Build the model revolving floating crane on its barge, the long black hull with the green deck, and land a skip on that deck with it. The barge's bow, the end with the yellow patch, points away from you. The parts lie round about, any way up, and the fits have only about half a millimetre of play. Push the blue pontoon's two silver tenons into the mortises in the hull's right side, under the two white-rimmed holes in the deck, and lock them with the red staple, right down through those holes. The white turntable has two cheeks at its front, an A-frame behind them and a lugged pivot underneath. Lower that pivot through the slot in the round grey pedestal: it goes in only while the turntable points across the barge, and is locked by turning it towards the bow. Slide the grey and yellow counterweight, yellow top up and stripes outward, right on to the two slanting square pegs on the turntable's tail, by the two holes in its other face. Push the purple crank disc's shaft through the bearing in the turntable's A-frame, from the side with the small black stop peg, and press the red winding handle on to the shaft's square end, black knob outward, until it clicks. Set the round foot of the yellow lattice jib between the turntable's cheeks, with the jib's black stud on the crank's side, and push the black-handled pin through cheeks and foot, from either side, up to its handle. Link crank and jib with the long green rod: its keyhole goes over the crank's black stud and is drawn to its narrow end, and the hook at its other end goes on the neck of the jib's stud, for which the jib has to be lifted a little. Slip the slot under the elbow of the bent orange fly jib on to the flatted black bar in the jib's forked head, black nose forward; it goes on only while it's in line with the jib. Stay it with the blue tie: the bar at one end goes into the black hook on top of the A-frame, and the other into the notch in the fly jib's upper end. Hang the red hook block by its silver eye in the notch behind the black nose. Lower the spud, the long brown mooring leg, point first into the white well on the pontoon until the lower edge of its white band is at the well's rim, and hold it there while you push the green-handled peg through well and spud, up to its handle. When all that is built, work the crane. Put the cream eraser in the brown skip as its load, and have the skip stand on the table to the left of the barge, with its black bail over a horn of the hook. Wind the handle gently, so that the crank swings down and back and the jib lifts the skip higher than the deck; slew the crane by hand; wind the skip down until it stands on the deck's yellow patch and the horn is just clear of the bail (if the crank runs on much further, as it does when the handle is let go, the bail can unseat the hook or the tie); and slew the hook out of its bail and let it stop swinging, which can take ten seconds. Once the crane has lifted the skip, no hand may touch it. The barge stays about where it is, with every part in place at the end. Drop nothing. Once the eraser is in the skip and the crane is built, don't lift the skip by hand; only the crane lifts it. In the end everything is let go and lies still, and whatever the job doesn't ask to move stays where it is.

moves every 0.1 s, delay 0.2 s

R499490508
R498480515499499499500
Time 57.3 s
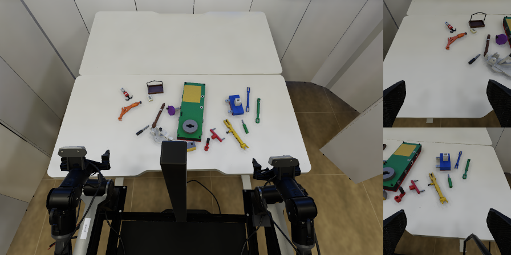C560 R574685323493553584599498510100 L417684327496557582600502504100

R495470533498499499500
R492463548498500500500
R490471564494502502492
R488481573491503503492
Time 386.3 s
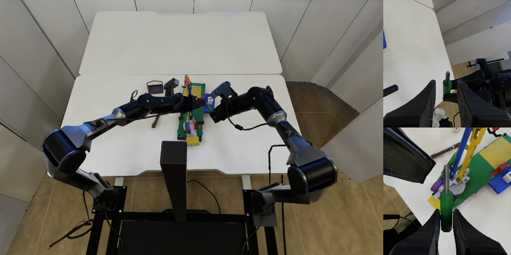C560 R524677366446580527563517576013 L514669371583543535553419474024

L509502504
L507502503
L507502503
L507502503
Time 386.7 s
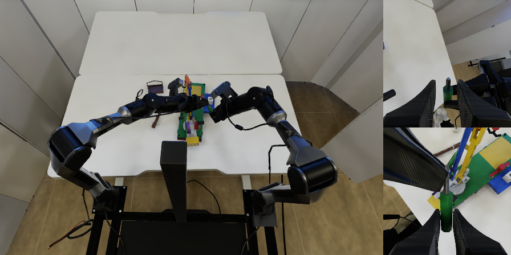C560 R524677366446580527563517576013 L517670372583544535554420472024

L506501502500500500500
L504500501
hold
L500500500500500500476
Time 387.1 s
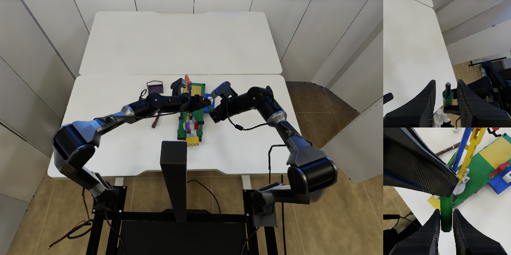C560 R524677366446580527563517576013 L519671373583544535554421472024

L500500500499500500476
L500500500499500500491
hold
hold
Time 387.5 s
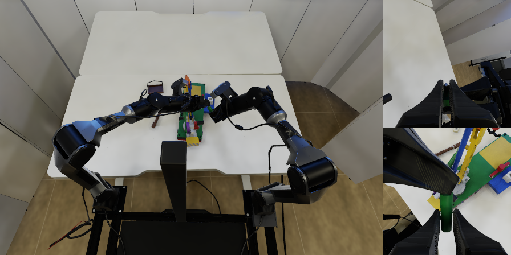C560 R524677366446580526563517576013 L519671373583544535554421472005

hold
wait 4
R500500500500500500514
R500500500500500500513
R505494499500500500510
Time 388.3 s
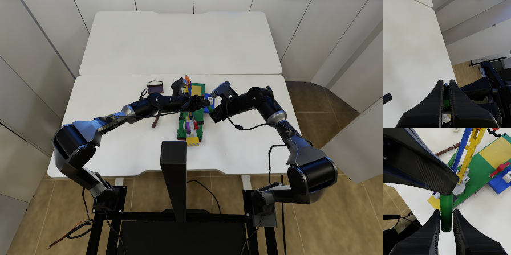C560 R524677366446580527563517576014 L519671373583544535554421472005

R509489497
R512483495
R514478495
R510484497
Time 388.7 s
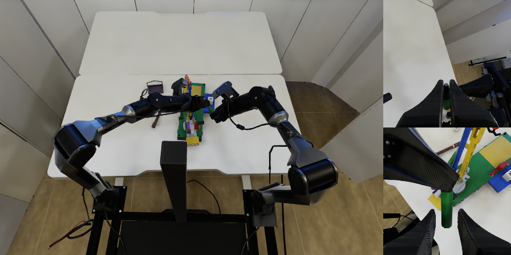C560 R526676365446580526563518576025 L519671373583544534554420472005

R505491499
R502496500
R501498501
R501498502
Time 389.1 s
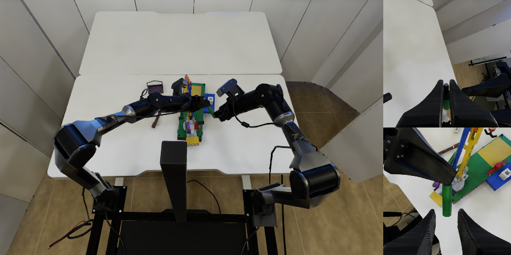C560 R529672364446580526563518576025 L519671373583544534554420472005

R501498502
R501498501
hold
hold
hold
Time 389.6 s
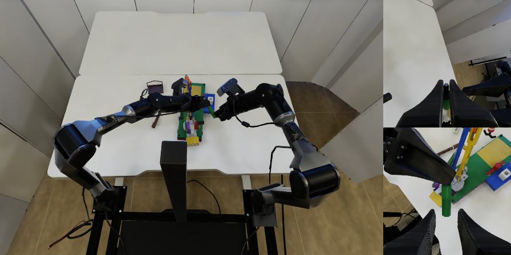C560 R529671364446580526563518576025 L519671373583544534554420472005

R506491497 L495499505498497499496
R512482494 L490498510496494498496
R519473491504502501500 L486495513491490495496
R522469490508504501500 L484493514488488493496
R522473491515503502500 L487487509485487489496
R521477493520501503500 L491482504483486486496
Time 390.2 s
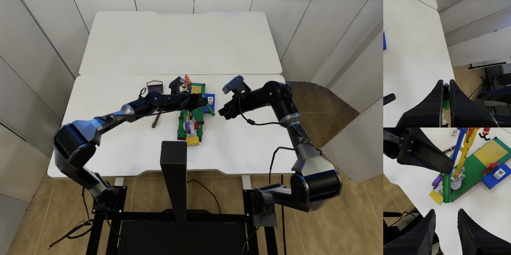C560 R533665363446579529564516575025 L517672376581545537554418481005

R511490497525497505500 L497481500484488485496
R500501502529495508500 L501482499485488486496
R494508504532495510505 L502486500489490488496
R494510503534498510505 L502488501492490490496
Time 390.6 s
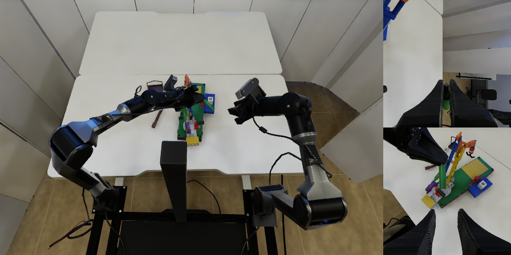C560 R539658359443568546563501577025 L514668378581542540545411504005

R497509501534499506500 L501491501497494494496
R500507500533500502500 L500493501498496496496
R496506505527499498500 L499495500500498498496
R491507511521499496500 L500495499
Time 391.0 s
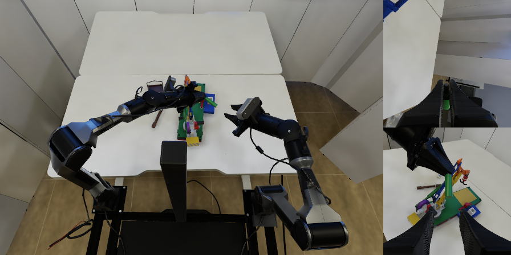C560 R537661358435542563559477577030 L515666378581539544536408515005

R485508517512500497500 L500495499
R483511521505501498500 L500495499
R489512517 L499497500
R496512511497502499500
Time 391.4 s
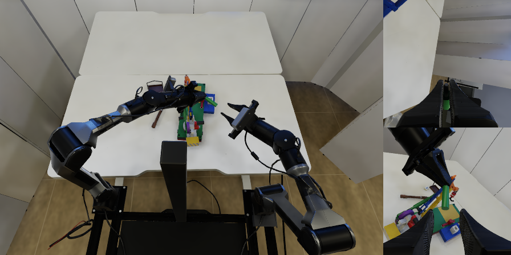C560 R533660360433526570556456570030 L515665378581539544535408516005

R499509505497501500500
R500508503
R499507502
R500508503
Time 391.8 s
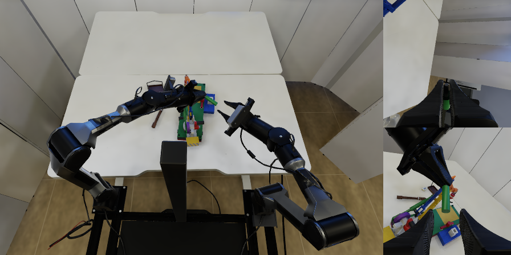C560 R531661363434526571557455569030 L515664378581538545534407516005

R500507502
R500505501
R500503500
R500503500
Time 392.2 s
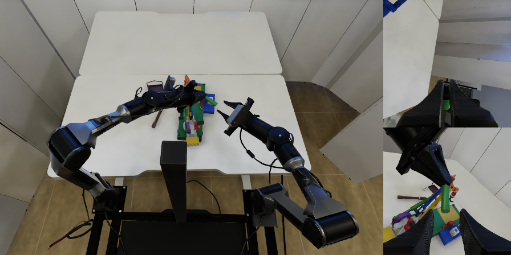C560 R531662364434527570557456570030 L515665378581538545534407516005

R500502500
hold
hold
hold
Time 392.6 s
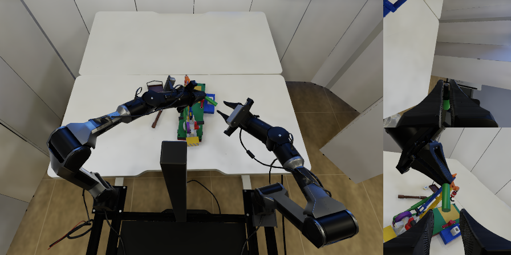C560 R531663364434527570557457570030 L515665378581538545535407516005

R495503505498500500500
R492505509
R491504511497500501500
R492500511
R493497510499500501500
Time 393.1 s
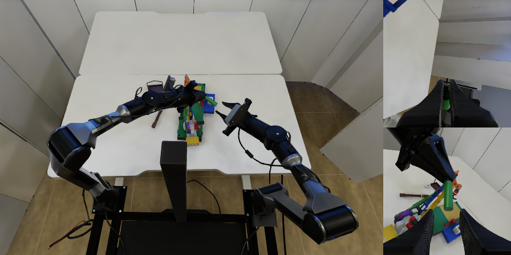C560 R530666365434530569557459572030 L515665378581538545535407516005

R493497509
R493497508500500500500
R495496506
R496494506500500501500
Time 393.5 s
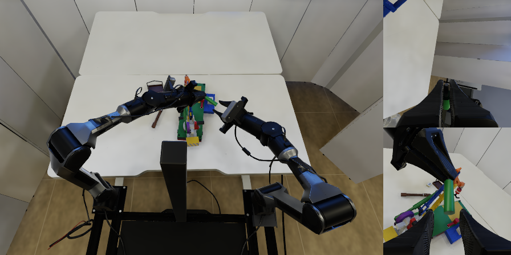C560 R527668368434533568557463573030 L515665378581538545535407516005

R495495507
R495496506
R496495504
R498494503
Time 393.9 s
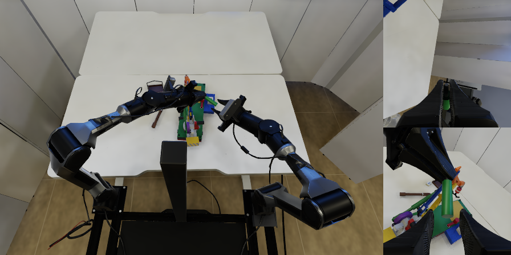C560 R526669370435534568557463573030 L515665378581538545535407516005

R498493502502500500476
R499493502502500500476
R499493502502500500489
R498494501501499501493
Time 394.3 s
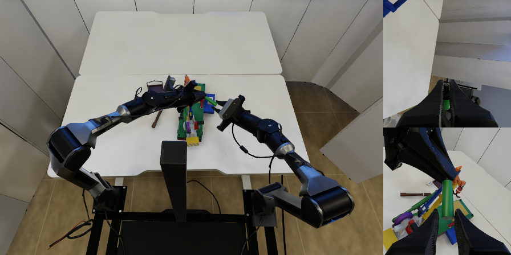C560 R526669371435534568558464573016 L515665378581538545535407516005

R499495500501499500493
R499496500501499500493
R499496500 L501501499
R499497500 L501502499
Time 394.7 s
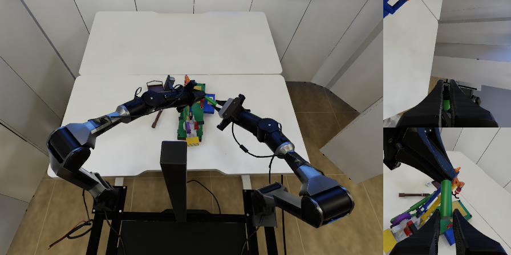C560 R526669371435534568557463573013 L515664378581537546534407515005

R499497499 L501502499
R499498499 L501502499
R499498499 L501502499
R499498499 L501502499
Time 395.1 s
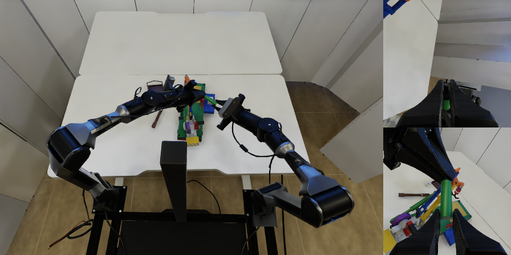C560 R526668372435534568557462573013 L515664378581537546534407515005

R498498499 L501502499
R498499499 L501502500
R499499499
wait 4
L500501500500500500514
L500500500500500500513
L494498497500500500509
R502503500 L489495496
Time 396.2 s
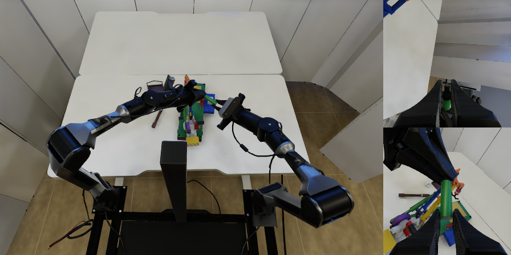C560 R525668371434533568556462574013 L515664378581537545534407516012

R502503501 L487495495
R503503501 L486493495
R504503502 L487492496
R504503502 L486492497
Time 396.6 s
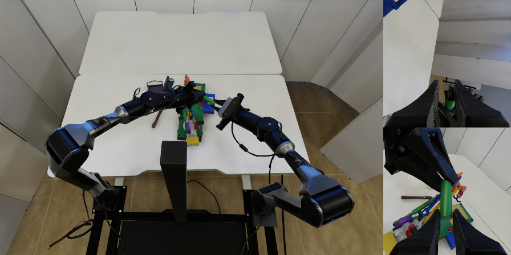C560 R524667371433533566555463575013 L514664377581538544534407517017

R504503502 L486492497
R503503501 L486492497
R503502501 L487492498
R502502501 L489493499
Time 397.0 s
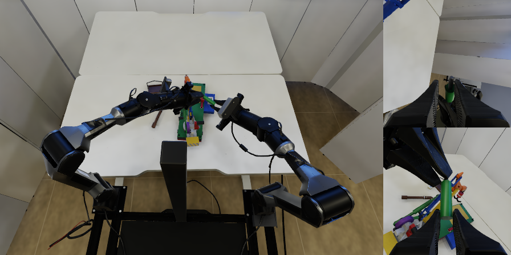C560 R524667371433533566555463575013 L512663375582538543535408517017

L491493501
L492492502502498499500
R499501498 L493491502502498499500
R498500498 L493491502503498499500
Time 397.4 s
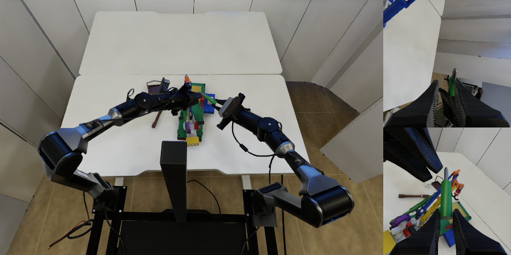C560 R526668372435533568557462573013 L510664374581539543535408517017

R498500499 L493491502503498499500
R498500499 L495493502502498499500
L496495503
L498498503
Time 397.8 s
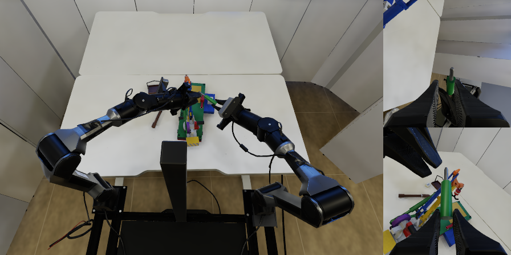C560 R526668372435534568557462573013 L509662373581538544535408517017

L498499502
L499499502
hold
hold
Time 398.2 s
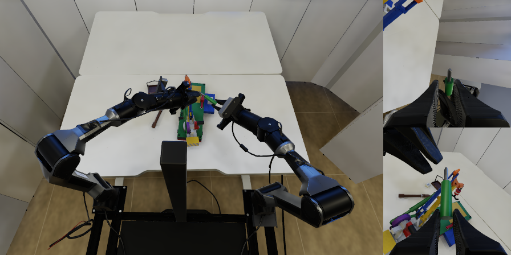C560 R526668372435534568557462573013 L509662374581538545534407516017

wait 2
L497499503502501503500
L493499506503501506500
L485502507504503513500
L479506506504505519500
L470526506503507527500
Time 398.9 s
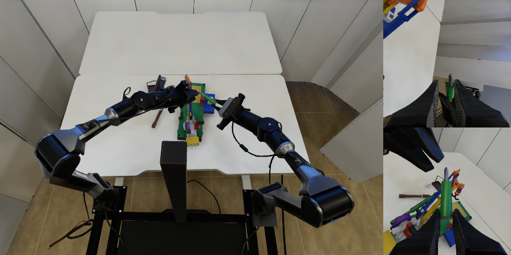C560 R525668371435533568557463573013 L507662376579540546538408514017

L464543506501509533500
L461560507500509535506
L462571509499509535506
L462576513500509533506
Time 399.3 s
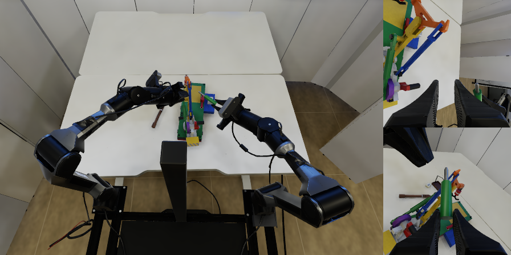C560 R525668371435533568557463573013 L496669379568559544563423506019

L460579514500509532500
L458577517502510531505
L457573521505510531500
L456569526508512530500
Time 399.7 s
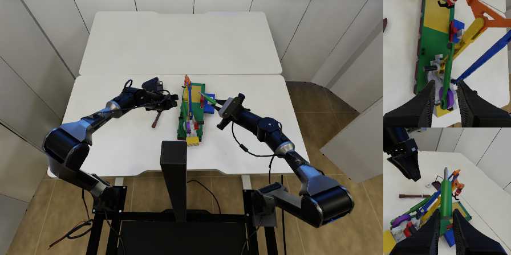C560 R525668371435533568557463573013 L483692383547579540586450499026

L455566528510513529500
L461561529511515525500
L467556529511516522500
L482547526508512514500
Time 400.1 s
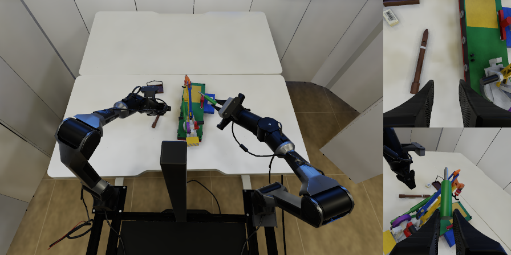C560 R525668371435533568557463573013 L466716393522587544597484482029

L493540522504508508500
L499526513501504503500
L501513507
L502504504
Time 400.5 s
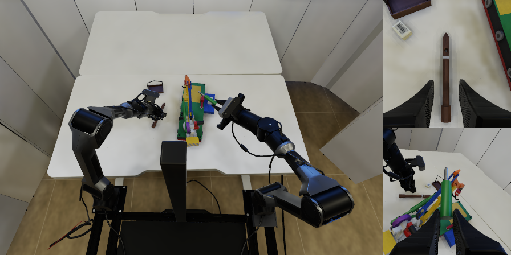C560 R525668371435533568557463573013 L462728400517586548595498470029

L502502503
L502503502
L502503502
L501503501
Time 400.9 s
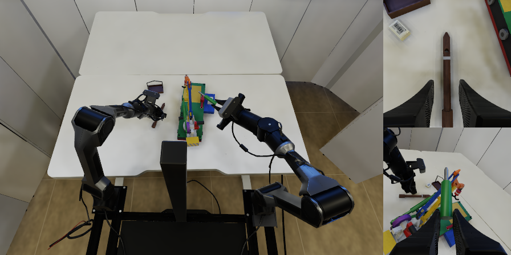C560 R525668371435533568557463573013 L462730401517586548595498470029

L501502501
hold
hold
hold
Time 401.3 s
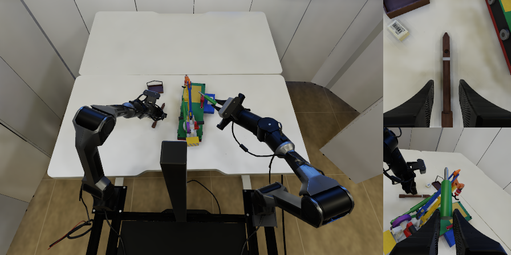C560 R525668371435533568557463573013 L462731401517586548595498469029

hold
L501507504
L502514507
L502513507
L502512507
L501510507
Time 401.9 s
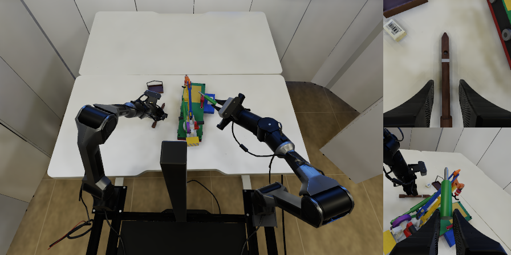C560 R525668371435533568557463573013 L463734402517586547595498469029

L501509507
L501508506
L500506505
L500506504
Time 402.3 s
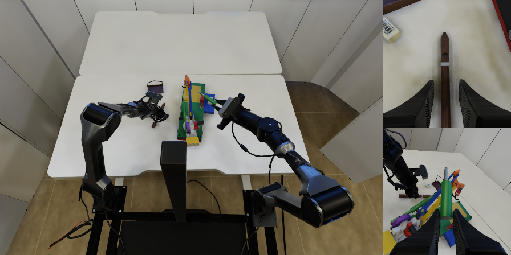C560 R525668371435533568557463573013 L464737404517586548595498469029

L500506504501499500500
L500507505
L500504504
L500502502
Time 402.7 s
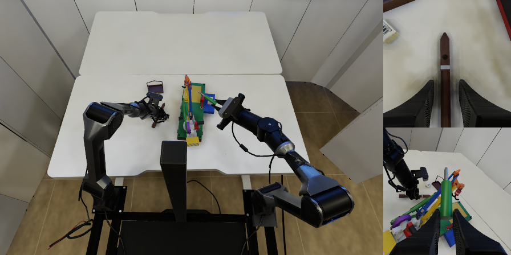C560 R525668371435533568557463573013 L464740406517586548595498470029

L500500501500499500471
L500500500500499500471
L499500500500500500486
L499500500500500501490
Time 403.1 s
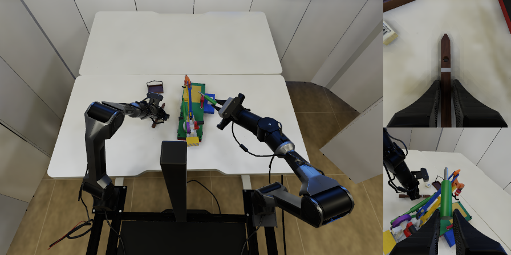C560 R525668371435533568557463573013 L464740406517586549595498470013

L499500500500500501490
L499500499500500500490
hold
hold
